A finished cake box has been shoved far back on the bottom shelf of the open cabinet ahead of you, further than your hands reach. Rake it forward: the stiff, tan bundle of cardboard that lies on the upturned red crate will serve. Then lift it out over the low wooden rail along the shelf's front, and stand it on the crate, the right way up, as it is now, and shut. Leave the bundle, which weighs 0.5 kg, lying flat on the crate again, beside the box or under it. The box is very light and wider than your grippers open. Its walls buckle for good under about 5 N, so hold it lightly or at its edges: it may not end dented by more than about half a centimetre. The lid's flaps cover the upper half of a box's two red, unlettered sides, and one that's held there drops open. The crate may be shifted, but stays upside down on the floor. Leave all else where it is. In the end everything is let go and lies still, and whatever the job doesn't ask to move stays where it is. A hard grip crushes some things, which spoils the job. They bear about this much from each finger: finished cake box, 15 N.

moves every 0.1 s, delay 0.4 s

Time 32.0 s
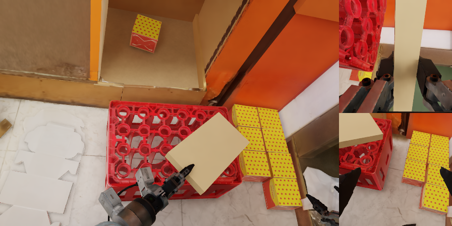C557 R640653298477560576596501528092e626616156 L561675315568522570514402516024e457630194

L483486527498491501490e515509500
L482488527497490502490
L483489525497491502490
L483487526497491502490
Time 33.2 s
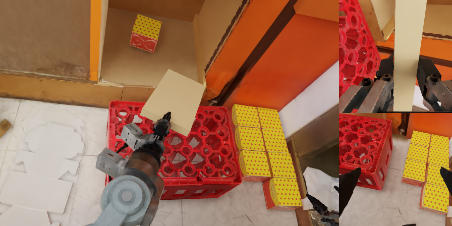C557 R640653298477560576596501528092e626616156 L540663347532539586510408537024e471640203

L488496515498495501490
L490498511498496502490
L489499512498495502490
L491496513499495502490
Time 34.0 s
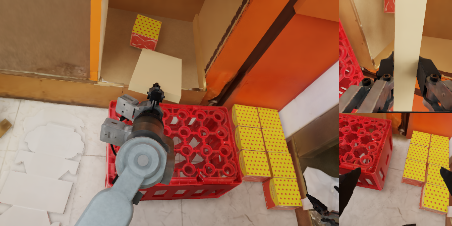C557 R640653298477560576596501528092e626616156 L530655361515544588505410544023e479644217

L494502505499498502490
L494501505499497501490
L495501505
L496502503e496498507
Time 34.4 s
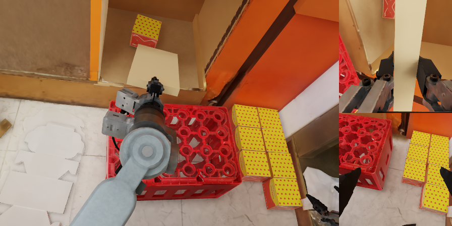C557 R640653298477560576596501528092e626616156 L529654365511546588504411546023e478644222

L496502502e495498505
L497502501
L498502501
L498503500
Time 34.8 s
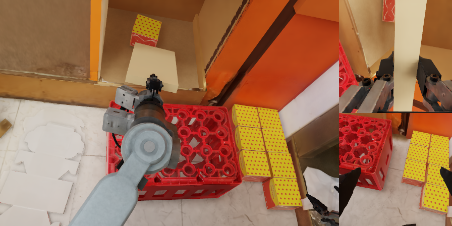C557 R640653298477560576596501528092e626616156 L528653366509546588503411546023e479644224

L498503500
L498502500
hold
hold
hold
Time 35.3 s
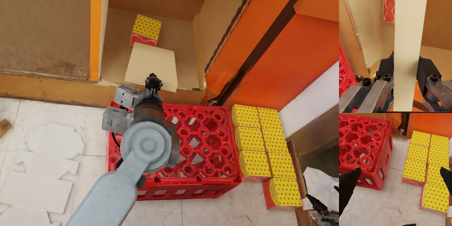C557 R640653298477560576596501528092e626616156 L527654367509547588503411546023e478644225

hold
L500500515499499501490
L500500530
L500498537499499500490
L500501536
L499501536498499500490
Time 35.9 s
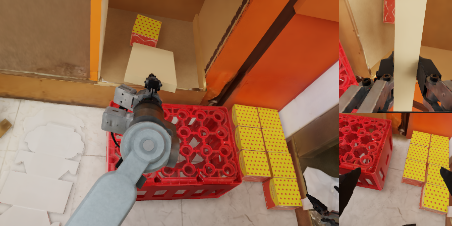C557 R640653298477560576596501528092e626616156 L527655368508548587504412548023e479644228

L498500536e503490536
L499500537498499499490e501488536
L499501537
L499501536498499500490
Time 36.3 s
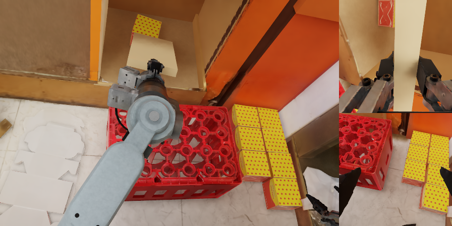C557 R640653298477560576596501528092e626616156 L527654383507549587504413549023e482642241

L500502535
L500501536498499500490
L499501536e503481534
L499500536498499500490e501478534
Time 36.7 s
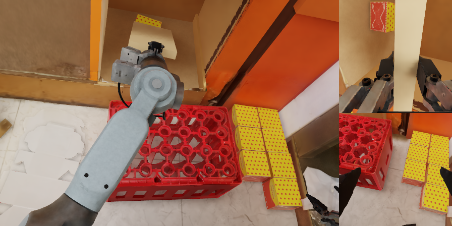C557 R640653298477560576596501528092e626616156 L527653398506551586503414551023e485638255

L497501536
L499502536498499500490
L501503536
L499502536498499500490e511472532
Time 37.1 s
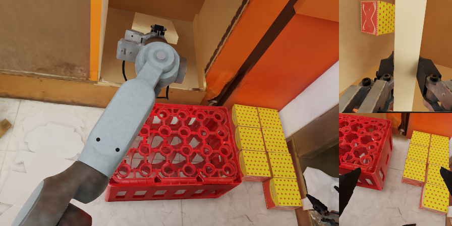C557 R640653298477560576596501528092e626616156 L527653413505553585503415553023e489631268

L497502535498498500490e510469532
L497510534497499500490
L499519531497500499490
L497518519497499499490
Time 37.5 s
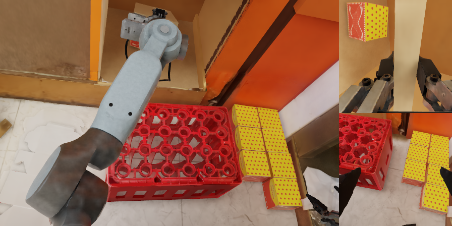C557 R640653298477560576596501528092e626616156 L527653428505554584502416554023e494622280

L494523513497498500490
L497526516497499499490
L501521506495499497490
L494511495494498499490
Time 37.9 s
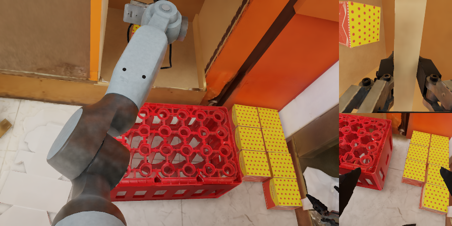C557 R640653298477560576596501528092e626616156 L527656439504556583502417556023e500611290

L497502486495497496490
L505494481495497493490
L511494476496497491490
L512495474497496490490
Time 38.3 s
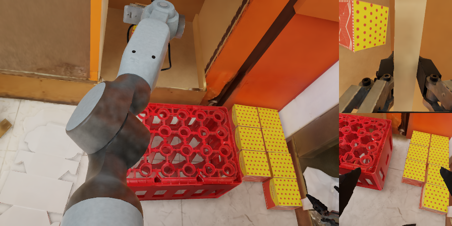C557 R640653298477560576596501528092e626616156 L526665442503562579499421562023e504603295

L512497471497497490490e476521482
L512497469498499491490e474519481
L511499466499501495490
L513500465500503496490
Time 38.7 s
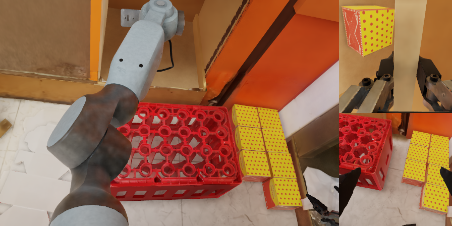C557 R640653298477560576596501528092e626616156 L526663433505566575487426566024e496610290

L516500464500503496490
L515500463500502497490
L512497478
L512495482501504501490
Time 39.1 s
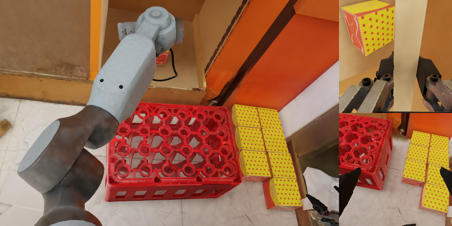C557 R640653298477560576596501528092e626616156 L529663420510567574480429567023e488618282

L511495478500505503490
L512496476499506505490
L514495479499507506490
L514494480499508507490
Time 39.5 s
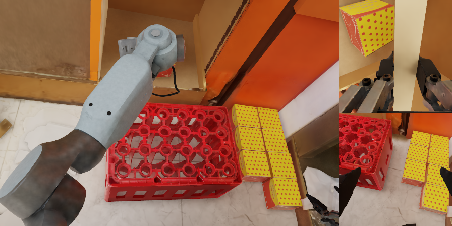C557 R640653298477560576596501528092e626616156 L532663410512567573480429568023e482624275

L513493480499507507490e498502496
L505484488501506505490e497503495
L500477496504506503490
L487470495508508505490
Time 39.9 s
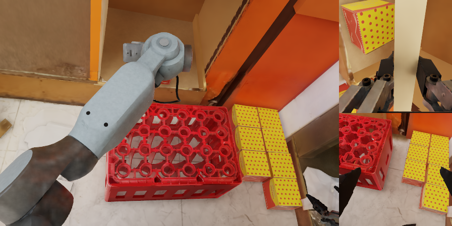C557 R640653298477560576596501528092e626616156 L536662401512569571493429570023e478624273

L480467490510511507490
L489480492507507504490
L500492497502503500490e499505493
L505499498e505505497
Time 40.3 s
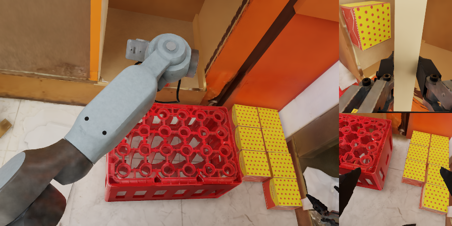C557 R640653298477560576596501528092e626616156 L534654397514567573506426567023e474624270

hold
hold
hold
hold
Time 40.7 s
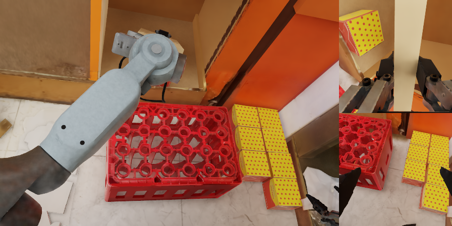C557 R640653298477560576596501528092e626616156 L532650395517564575514423562023e467623267

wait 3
L501501485501499500490
L502502470502498500490
L503503463503499500490
L505502475e500514478
L504501476502500500490e504516477
L502501470
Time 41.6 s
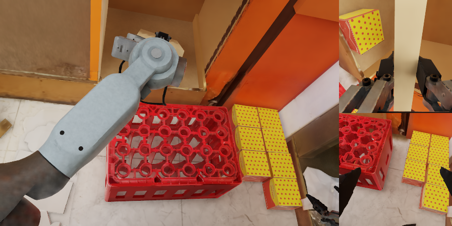C557 R640653298477560576596501528092e626616156 L531650389515562577512422561023e467625263

L503503463502499499490
L502501476e505513475
L504501475502499500490e510516473
L502501469
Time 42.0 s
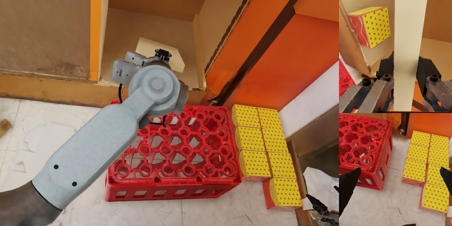C557 R640653298477560576596501528092e626616156 L532651378515560579511420559023e466631252

L504503462501499499490
L503501475e510513470
L503503476502500500490e515515464
L500505470503499499490
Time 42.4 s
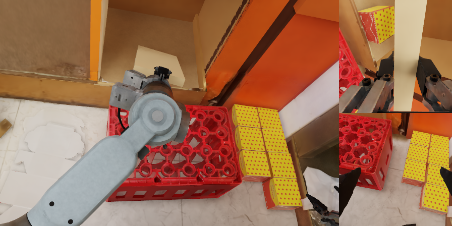C557 R640653298477560576596501528092e626616156 L532652366513558581509418557023e466636241

L501508463503500499490
L502505475e510506464
L502508476502501500490e513506459
L498511472504501499490
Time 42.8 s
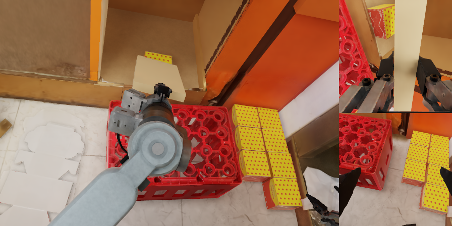C557 R640653298477560576596501528092e626616156 L532653355513555583508416554023e468639227

L498516465504502499490
L499511476e503495464
L499510477502501500490e506494464
L497511473504501499490
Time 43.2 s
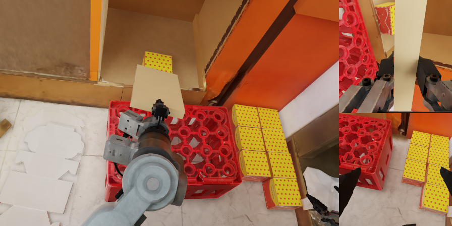C557 R640653298477560576596501528092e626616156 L532655345514551585508414551023e469640213

L498518466503502499490
L499513476
L499512477502502500490
L498511473505503499490e497481466
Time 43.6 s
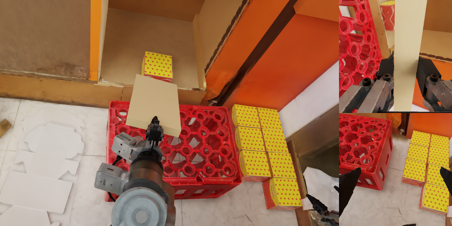C557 R640653298477560576596501528092e626616156 L531661333516545588508411545023e468636195

L497519465503503499490e498477463
L497517476
L498517478501501500490
L498516473504501500490
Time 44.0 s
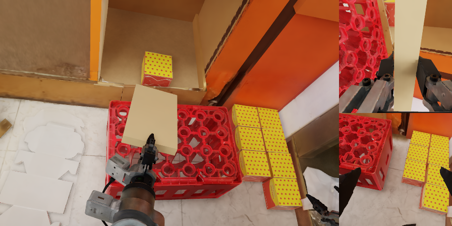C557 R640653298477560576596501528092e626616156 L531664323520540590508408539023e464629182

L498525466502502500490
L499532477
L500535489500501500490
L500537491500500500508
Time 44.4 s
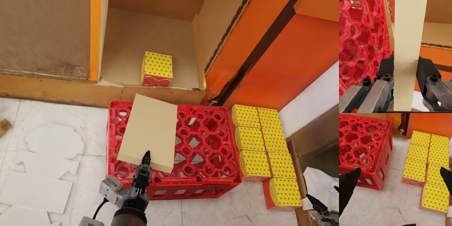C557 R640653298477560576596501528092e626616156 L529670313521535591508406534023e464623173

L500539489
L500542488498501501518
L500548486496501501518e515507498
L499541482497500500527e515504494
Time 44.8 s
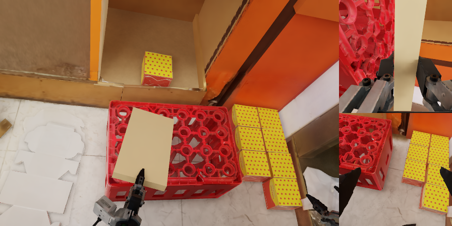C557 R640653298477560576596501528092e626616156 L528681307523532592508405531023e465621169

L495534479498499500518
L493523469497500501511
L493512462497500501500
L497495477
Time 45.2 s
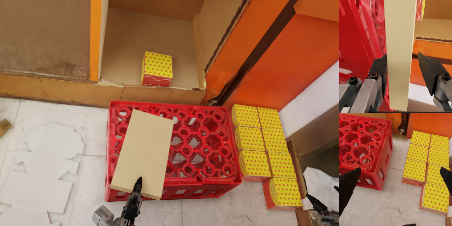C557 R640653298477560576596501528092e626616156 L528693304523532592508405531041e468622168

L501484494
L505486515
L509499525
L510504531e515521514
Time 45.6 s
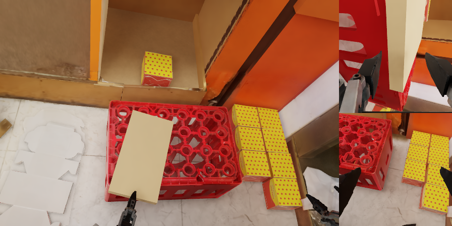C557 R640653298477560576596501528092e626616156 L525697293523534591508406533055e469620165

L510505528e515520513
L505507516
L501486500
L500465489
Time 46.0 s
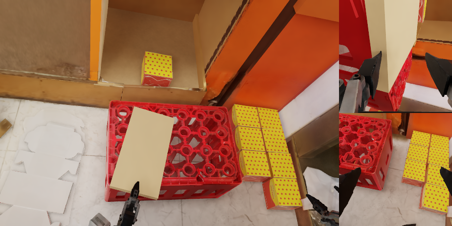C557 R640653298477560576596501528092e626616156 L528692304523533592508406532055e469621167

L501472492
L502492496
L501507495
L501508495
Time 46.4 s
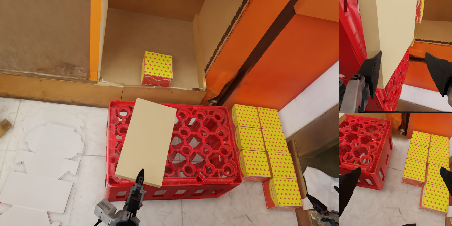C557 R640653298477560576596501528092e626616156 L528684308522534592509406533055e471624168

L501508495
L501508495
L501506496
L501505497
L501503498
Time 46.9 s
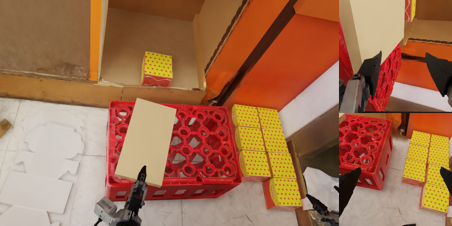C557 R640653298477560576596501528092e626616156 L529681308522533592508406532055e469621166

L500502499
hold
hold
hold
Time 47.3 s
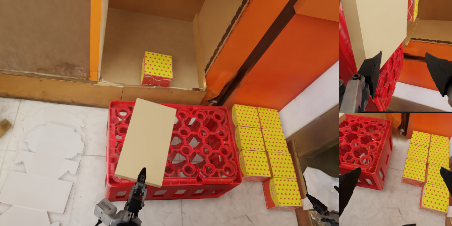C557 R640653298477560576596501528092e626616156 L529682307522534591508406533055e469621166

hold
R491504512500499500460 L499501512501504504465
R483508523500498500460 L497501523502507509465
R478508528501497501460e528509517 L494498531504507511475
R478509528501498500460e531507517 L495499529503507510491
R477512527499497500468 L496500528503507511500
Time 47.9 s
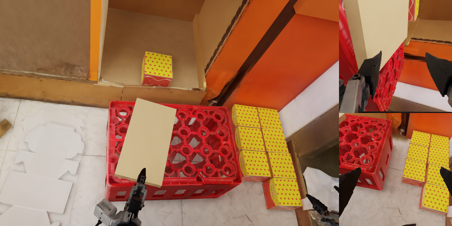C557 R639653300477561576596500528083e628617158 L529683308524535591511406533046e468622169

R476510528500497501480 L496500528503507511500e495510522
R479509529501498500493 L497501527503507510500e495510522
R479510528500498500500e520513528 L494500528503506510500
R479510528500497500500e522511529 L494500527503507511500
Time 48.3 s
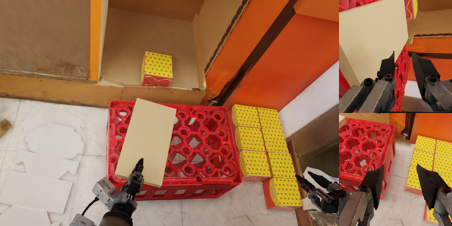C557 R630657311475560576595501531027e636622165 L527683320528535589529408527021e463626178

R478511527500497500500 L496500526503507511500
R478511528500498500500 L496501526503507511500
R479510528500497500500e535500534 L497500525503507510500
R479511526499497500500e532500536 L496501525503507511500
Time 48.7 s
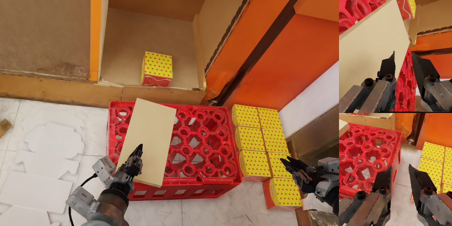C557 R622660323472559576594500534020e643628176 L526683330532536588545413519021e460629188

R480512527500497500500 L496501525503507511500
R479511527500497500500 L496501525502507510500
R480511528500498499500 L495501525502507511500
R479510528500498500500e506507537 L495500526503507511500e500504523
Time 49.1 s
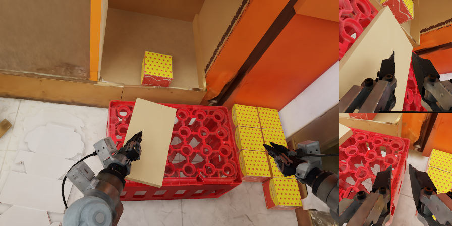C557 R614664335470559575593501536020e651631189 L524684340535538586560421510021e457631199

R480511527500497500500 L496501525503507510500e501504522
R481511528 L495500526503507510500
R480511529500498500500 L495500526503507511500
R478511528e498504536 L496500525503507511500
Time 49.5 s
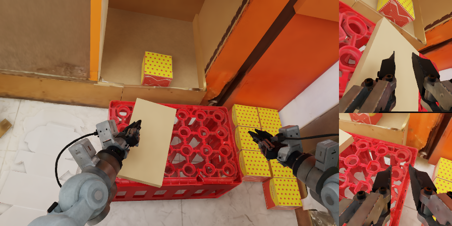C557 R605668346467559574592501540020e655634203 L523685350538541583573431501021e454631209

R480511528500498500500e500502536 L497501524503507510500
R480511528500497499500 L496501525503507510500
R481511529 L495502525502507511500
R478510529500498500500 L495501525502507511500
